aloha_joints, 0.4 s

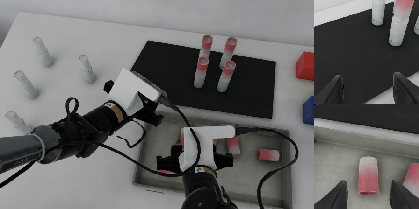R joints 52 104 -48 84 -29 -55, 334 -40 62, 74 15 -66, 21 -98 0, 38. L joints -29 110 -53 4 -25 -7, 440 62 78, 77 -42 -48, -47 -88 0, 44. Camera 91 -12 681, 47 8 -88, 17 -99 0
[-0.500, 1.926, -0.922, 0.074, -0.439, -0.118, 0.50, 0.914, 1.813, -0.838, 1.469, -0.503, -0.967, 0.42]

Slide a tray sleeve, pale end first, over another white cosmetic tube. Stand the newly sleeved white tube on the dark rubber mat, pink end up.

[-0.232, 1.814, -0.665, 0.052, -0.653, -0.108, 0.50, 0.914, 1.813, -0.838, 1.469, -0.503, -0.967, 0.43]
